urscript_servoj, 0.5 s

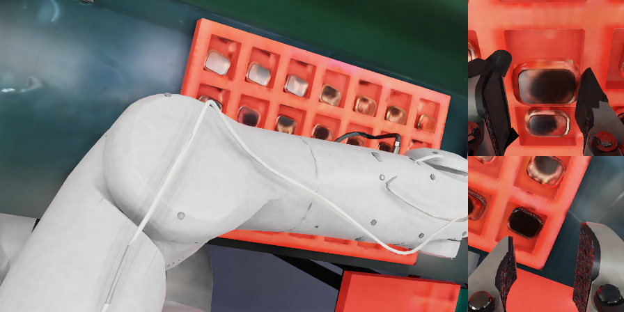R joints -27 29 1 -132 -13 -3 37, 233 -412 154, 32 13 -94, 38 -92 1, 35. L joints 25 -107 4 -66 34 -4 -71, 256 -199 56, 1 -17 -99, -100 0 -1, 36. Camera 254 252 709, 1 -41 -91, 22 -89 40
servoj([-0.4648, 0.4996, 0.0229, -2.3055, -0.2187, -0.0573, 0.6395]) # right
rq_move(182) # right
servoj([0.4326, -1.8664, 0.0767, -1.1603, 0.5849, -0.0782, -1.2471]) # left
rq_move(179) # left

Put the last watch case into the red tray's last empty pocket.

servoj([-0.4647, 0.4986, 0.0190, -2.3032, -0.2186, -0.0520, 0.6385]) # right
servoj([0.4437, -1.8686, 0.1054, -1.1555, 0.6128, -0.0609, -1.2215]) # left
rq_move(208) # left
